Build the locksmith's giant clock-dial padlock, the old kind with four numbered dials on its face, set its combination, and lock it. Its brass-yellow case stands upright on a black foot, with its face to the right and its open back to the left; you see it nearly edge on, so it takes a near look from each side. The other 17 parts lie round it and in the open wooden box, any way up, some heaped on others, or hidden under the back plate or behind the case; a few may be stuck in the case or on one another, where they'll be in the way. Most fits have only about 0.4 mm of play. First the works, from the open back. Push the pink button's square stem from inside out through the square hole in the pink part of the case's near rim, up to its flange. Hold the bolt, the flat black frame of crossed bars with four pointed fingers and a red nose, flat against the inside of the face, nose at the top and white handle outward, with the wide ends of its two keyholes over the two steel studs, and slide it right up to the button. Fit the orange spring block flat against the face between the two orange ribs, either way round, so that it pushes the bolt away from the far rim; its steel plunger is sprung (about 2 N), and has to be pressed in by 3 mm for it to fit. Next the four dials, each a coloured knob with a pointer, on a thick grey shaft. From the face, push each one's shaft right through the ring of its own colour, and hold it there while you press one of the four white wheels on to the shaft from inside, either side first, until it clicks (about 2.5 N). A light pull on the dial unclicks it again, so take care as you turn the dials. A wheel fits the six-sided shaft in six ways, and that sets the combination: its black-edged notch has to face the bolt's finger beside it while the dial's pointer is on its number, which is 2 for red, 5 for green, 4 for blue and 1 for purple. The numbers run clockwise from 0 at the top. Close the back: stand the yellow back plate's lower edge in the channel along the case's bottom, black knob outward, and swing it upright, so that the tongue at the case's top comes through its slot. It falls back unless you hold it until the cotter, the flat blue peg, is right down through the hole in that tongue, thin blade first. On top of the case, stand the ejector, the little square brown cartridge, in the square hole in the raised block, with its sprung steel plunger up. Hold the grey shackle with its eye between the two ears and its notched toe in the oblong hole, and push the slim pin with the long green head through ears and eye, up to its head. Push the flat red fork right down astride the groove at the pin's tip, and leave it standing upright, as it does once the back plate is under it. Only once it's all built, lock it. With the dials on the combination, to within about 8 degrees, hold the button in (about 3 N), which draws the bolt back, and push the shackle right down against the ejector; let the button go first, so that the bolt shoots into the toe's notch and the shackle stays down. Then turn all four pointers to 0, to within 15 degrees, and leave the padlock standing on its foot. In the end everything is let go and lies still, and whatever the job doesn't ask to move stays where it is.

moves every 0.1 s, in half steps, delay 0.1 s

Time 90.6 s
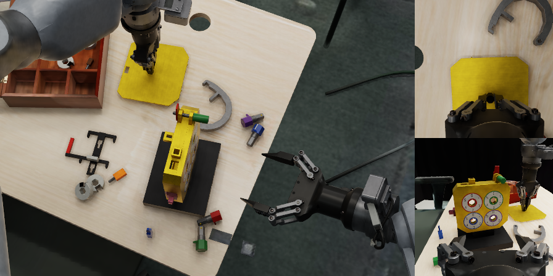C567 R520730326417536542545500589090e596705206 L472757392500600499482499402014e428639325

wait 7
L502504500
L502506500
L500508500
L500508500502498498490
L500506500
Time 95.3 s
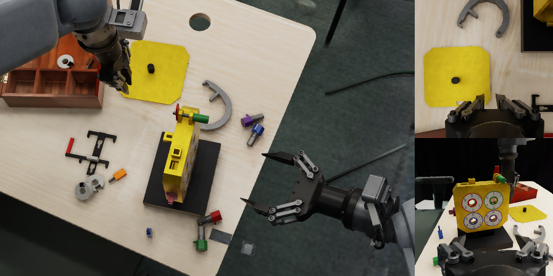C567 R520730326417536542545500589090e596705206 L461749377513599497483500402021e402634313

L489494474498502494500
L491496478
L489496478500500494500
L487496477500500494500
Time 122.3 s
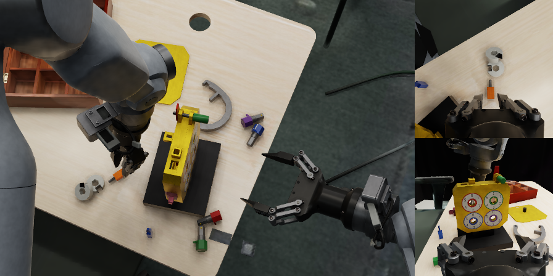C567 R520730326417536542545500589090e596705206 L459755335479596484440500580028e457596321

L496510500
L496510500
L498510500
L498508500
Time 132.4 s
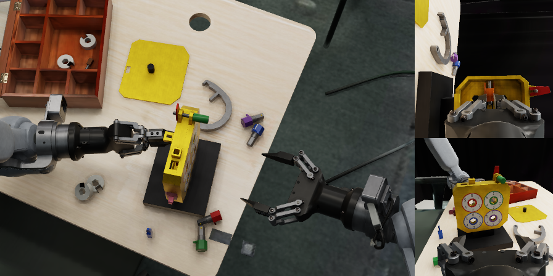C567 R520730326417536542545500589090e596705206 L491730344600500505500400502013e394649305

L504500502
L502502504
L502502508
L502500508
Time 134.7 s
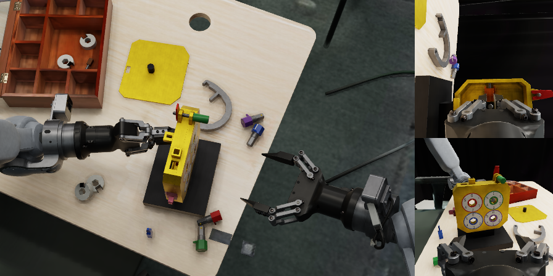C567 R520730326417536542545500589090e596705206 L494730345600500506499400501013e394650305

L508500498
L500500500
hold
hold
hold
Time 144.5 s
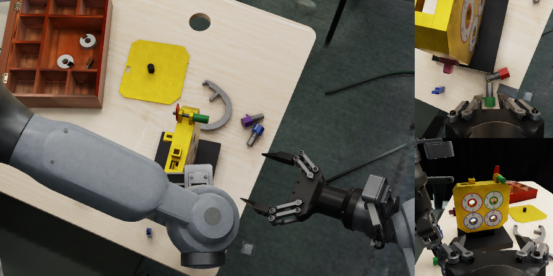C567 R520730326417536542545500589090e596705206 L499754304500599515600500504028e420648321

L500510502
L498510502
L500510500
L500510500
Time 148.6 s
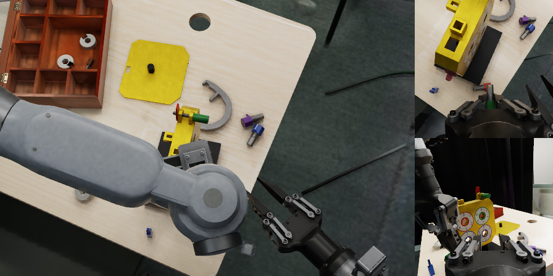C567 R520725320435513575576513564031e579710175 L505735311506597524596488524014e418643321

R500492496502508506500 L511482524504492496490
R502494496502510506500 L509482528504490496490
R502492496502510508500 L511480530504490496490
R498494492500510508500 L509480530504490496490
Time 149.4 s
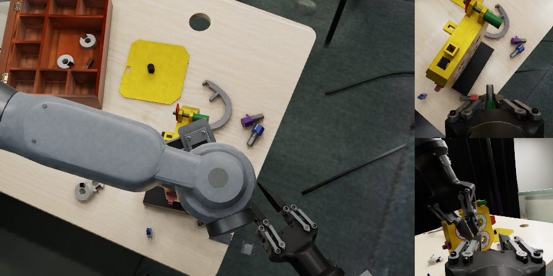C567 R520723318444506583582519554031e571710166 L509729320509595529592481534014e418643321

R500492494500512508500 L509484528504492496490
R498492494502512508500 L511482526504492496490
R498494494502512508500 L509484526504492496490
R500494496500510508500 L509486522504492496490
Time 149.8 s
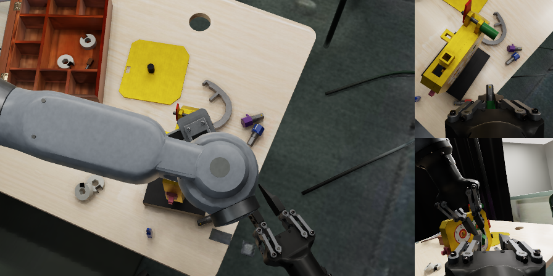C567 R520721317451503587585523547031e566710162 L511726324510594531590478538014e417642321

R498496496500508506500 L507488518502494498490
R498494500 L507488518502496498490
R496496500 L507488518502496498490e498508498
R496496502 L505490516502494496490e498510498
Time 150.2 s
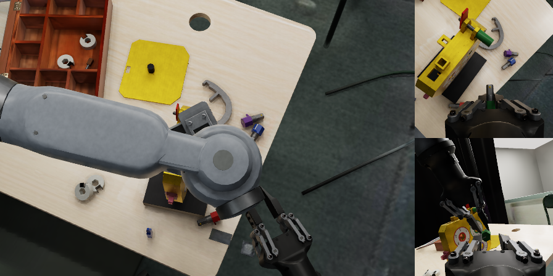C567 R520721316455501589586526543031e562709160 L512724327510594533588476541014e418642321

R496496502 L505492514502494496490
R496496504 L505492514
R496496504 L505492514
R496498502 L504494510
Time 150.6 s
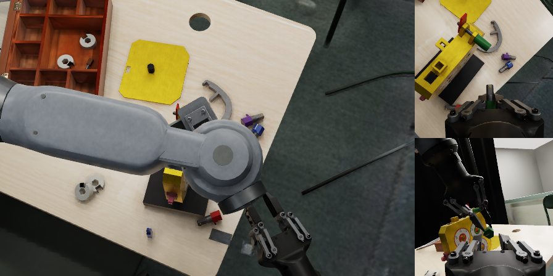C567 R520720317455501589586526543031e562710161 L513723329511593534586474543014e418643321

R496498504 L502496506
R494498508e510502508 L502496504
R494498510e512502509 L502496504
R494502508 L502496504
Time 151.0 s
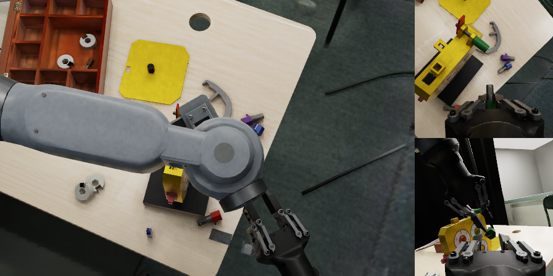C567 R519720318455501589586526543031e562710162 L513723330511593534586474543014e418643321

R496502506
R496502508
R494500510
R494502510
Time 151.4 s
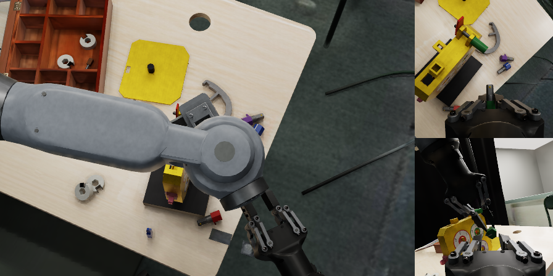C567 R518720319455501589586526543031e563711163 L514723330511593534586474543014e418643321

R496502508
R498502504e510500506
Re512498501
hold
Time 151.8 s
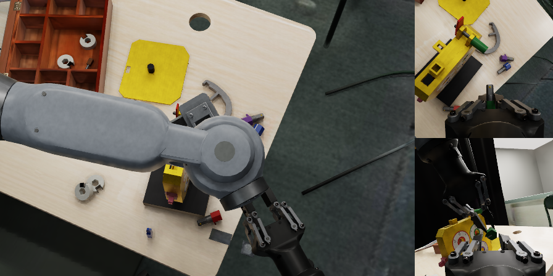C567 R518720321455501589586526543031e563711165 L514723330511593534586474543014e418643321

hold
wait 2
R498504510496502502500
R497508518494504504500
R495506516496504504500
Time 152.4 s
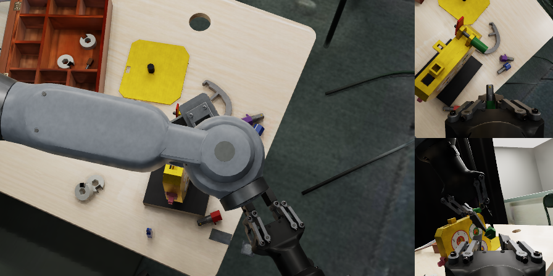C567 R517720323456502590587528542031e563712166 L514723330511593534586474543014e418643321

R495504512
R493502512e513504515
R494500510e519502515
R492502508
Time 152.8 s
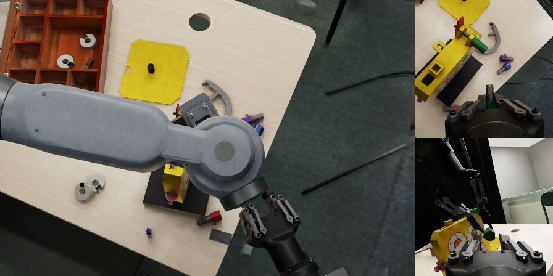C567 R516721325457502590587529540031e563713168 L514723330511593534586474543014e418643321

R493502512
R495502512
R496502506500500500469
R498502502500500498469e508500504
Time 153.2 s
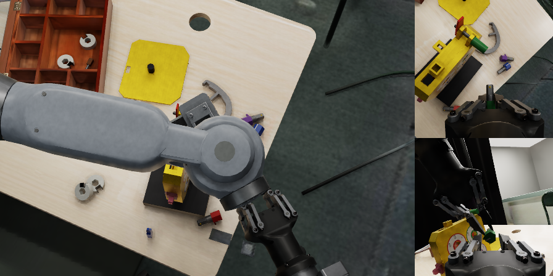C567 R515721327457502590587529541026e564713170 L514723330511593534586474543014e418643321

R500502500500500498480e508498502
R502502500500500500481
R502502500498500500481
hold
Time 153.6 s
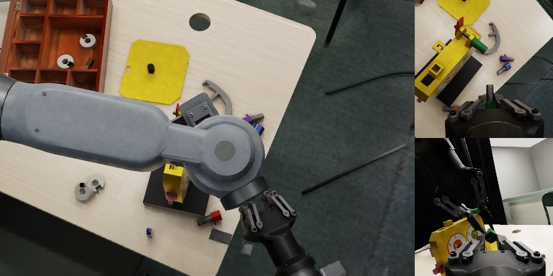C567 R515721327457502590587528541020e565713171 L514723330511593534586474544014e418643321

hold
hold
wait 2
R502502500500500500514
R502502500500500500506
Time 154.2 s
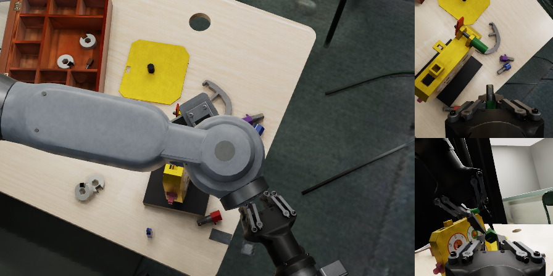C567 R515721327457503590587529541020e565713171 L514723330511593534586474544014e418643321

hold
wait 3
R500498498
R502498496
R502500496
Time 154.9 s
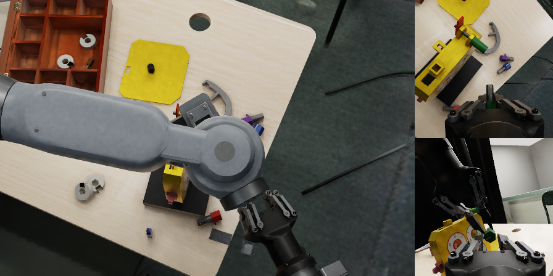C567 R515721327457503590587529541026e565713170 L514723330511593534586474543014e418643321

hold
R498498498500500500474
R498498498500500500474
R500500500500500500482
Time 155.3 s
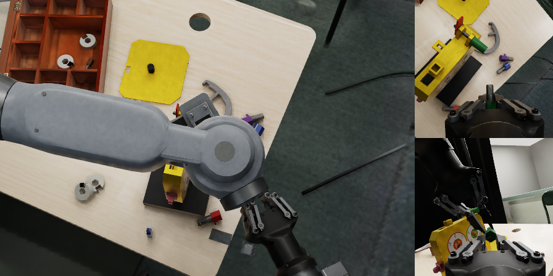C567 R516721326457503590587529541018e565713170 L514723330511593534586474543014e418643321

R500500500500500500482
R500500500500500500482
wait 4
L498500502500498500514
L498500502500498500512
L500500500500498500510
hold
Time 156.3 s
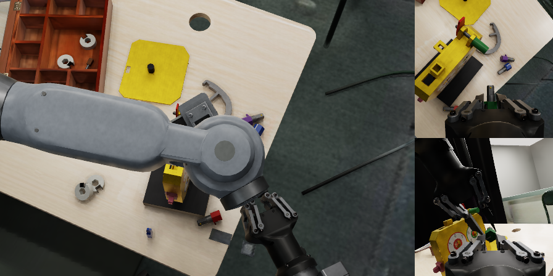C567 R516721326457503590587529541018e565713170 L513723330510593534586474545025e418643321

hold
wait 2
L500488496
L498478492
L500470490
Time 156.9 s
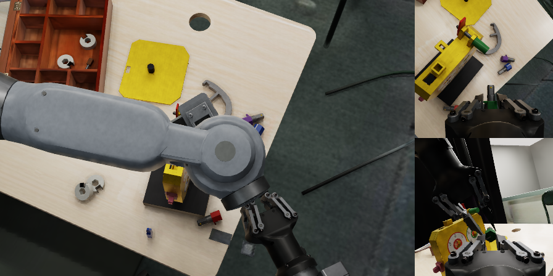C567 R516721326457503590587529541018e565713170 L513722330510593534586474545025e418642322

L498470490
L498470490
Re514498501 L497470488
Re516498503 L499470488
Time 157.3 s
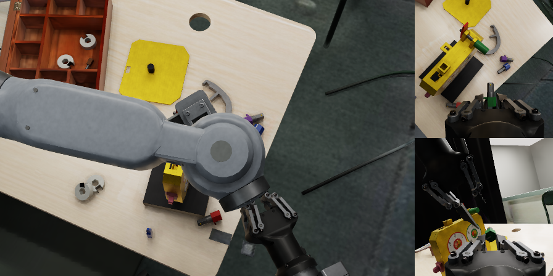C567 R516721326457503590587529540018e566713170 L512716328510593534586474545025e417640321

R496500502500490502490 L493482484502508496524
R494500506498482504490 L487494479502514494524
R501504512496482502490 L481502471500514494516
R501502512496484502490 L485502473500512494500
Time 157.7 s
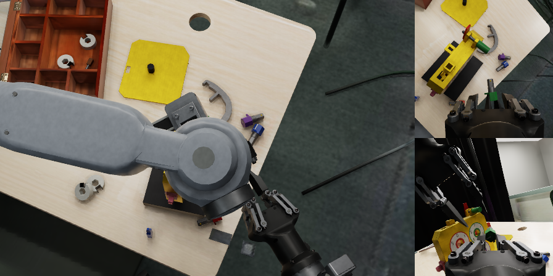C567 R515721327450503586583531547018e570713174 L511713325514593535587472540046e413639319

R500504510498486502490 L485502475500512496500
R500504508498488502490 L483502473500512496500
R500504508496488502490 L483502473500512496500
R500502508498488500490 L483502471498512496500
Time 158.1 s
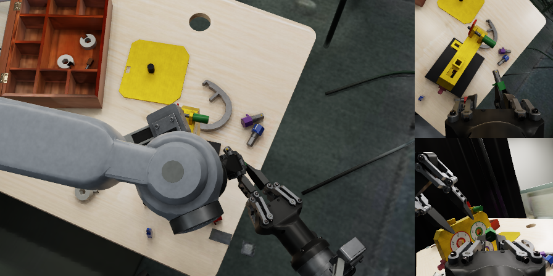C567 R515722328441504581577534554018e575713179 L507713320520592534589469532048e405639315

R500502508498488500490 L483502473498512496500
R500504506498488502490 L483502473500512496500
R498504504498492502490 L487502479500508498500
R498506504498492502490 L485502479498508498500e473510477
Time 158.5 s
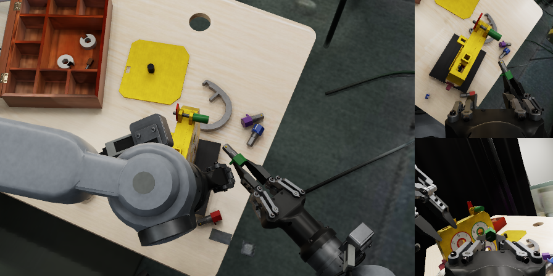C567 R515722330435504576572535560018e578713185 L504714315525592531591467525048e397640309

R494504502498488502490 L483504477498510498500e467510471
R498504506496488502490 L481504475498508498500
R498504506496488502490 L481502475498508498500
R498504506498486502490 L481502475496510498500
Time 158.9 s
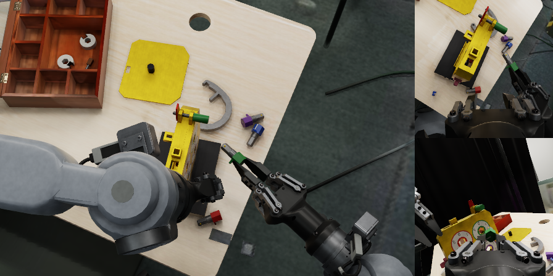C567 R514722331430504571567537564018e580713189 L500714312527592529592466521048e392640305

R498504508498486502490 L481504475496510498500
R500504506498492500490 L487502485
R498504504498492500490 L485504487498504498500
R494504502496486502490 L479506485498506498500
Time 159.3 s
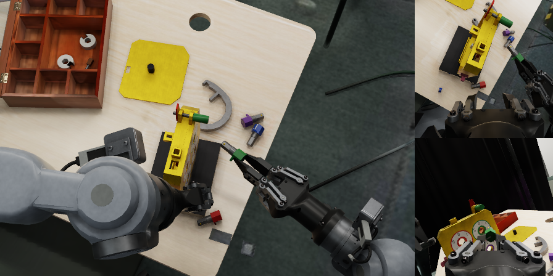C567 R514723332424504565561539569018e583712195 L497715308530592526592466517048e386639299

R498502508496484504490 L473508483496506498500
R498502510496486504490 L473508483496506498500
R494506510496486502490 L475508485498506500500
R494504508496486502490 L475510487498506500500
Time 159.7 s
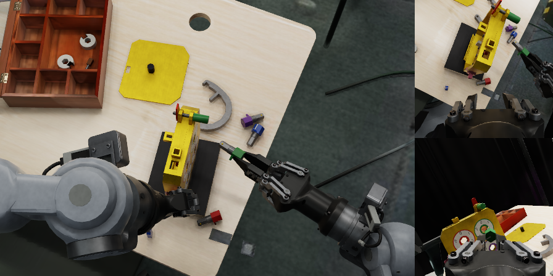C567 R514723333417504556552542574018e585711203 L492716306531592523593465513048e379636290

R496502508498488502490 L476512491496504498500
R496504506498488502490 L472512495496502498500
R494504506496486502490 L470512495496502498500
R496502508496486502490 L470512497496504498500
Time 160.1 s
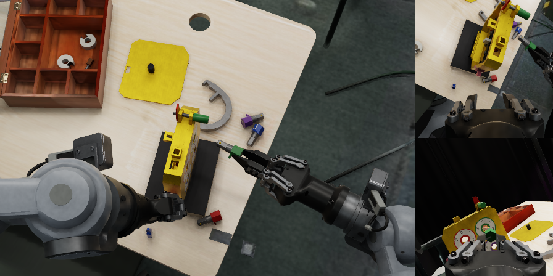C567 R513724334412504548544544578018e587710210 L487718305534592520593464511048e373633282

R496502508498488504490 L472512497
R496504506498490504490 L474512501498502498500
R494504504496490502490 L474512501
R494502506498490502490 L470514505496500498500
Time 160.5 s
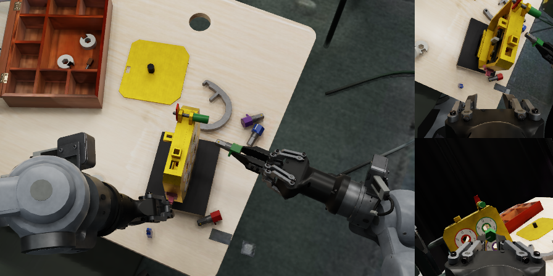C567 R513724335409503542538546580018e587708216 L482720305535592518592463509048e370631274

R494500506498488502490 L472514505
R496502504498488502490 L470514507496500498500
R496502506498490502490 L472512505
R494506506496490500490 L470514505e495474474
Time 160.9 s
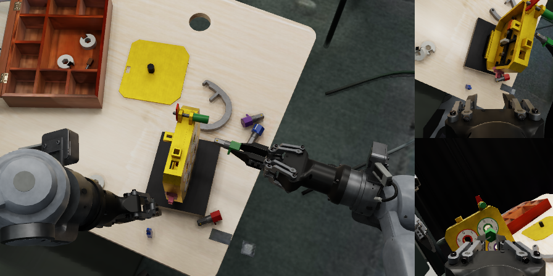C567 R513724336406501535531548582018e588706223 L477723306536592516592462509048e367628267

R494504502498492500490e515482527 L482510501498500498500e497478486
R496502504498494500490e519480523 L480510505
R496508502498494500490 L478510509
R494504502498492502490 L474512511
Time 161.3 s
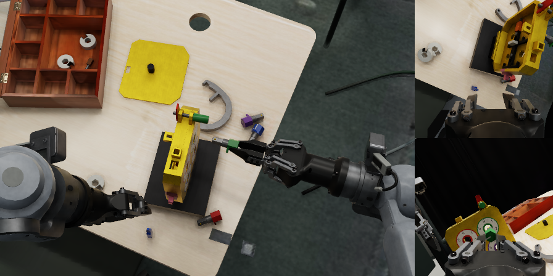C567 R512724337405501530527549583018e589704228 L473725307537592515592461509048e366624263

R492502502498492502490 L474512509
R494502504500494500490e509480530 L472514509498500498500
R494502504500494500490e513478529 L472514509
R494506502498492500490 L470514509
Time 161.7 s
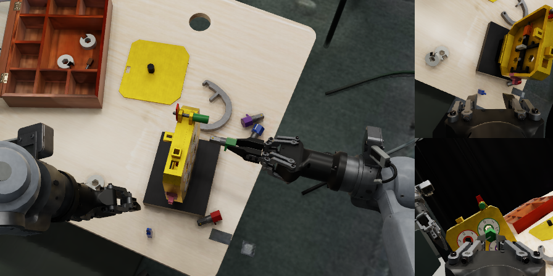C567 R511724338403500525522550584018e590701233 L468727309538591514591460509048e366622260

R496504502498494500490 L478510507
R490502502 L480510507498498498500
R490500502 L478512509
R486502501e511486512 L472514511
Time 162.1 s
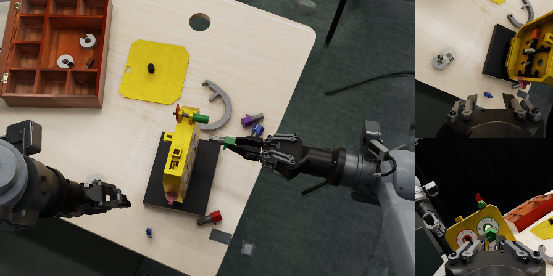C567 R510725339403500523520550584018e590699237 L464729311539591514591460509048e366620257

R486502501e513484513 L472514509
R488506499 L472514509500498498500
R488502501 L472514511
R486498501 L472514511e502482500
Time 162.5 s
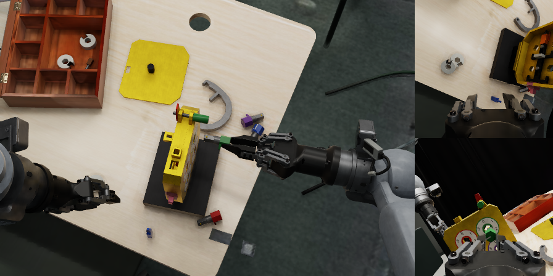C567 R508725339403501523520551584018e591697238 L458732314540591514591459510048e365618255

R488498501 L480510509e504484502
R492498498e508488510 L478510507
R494500498e510486510 L478510509502500500500
R498504498 L474514511
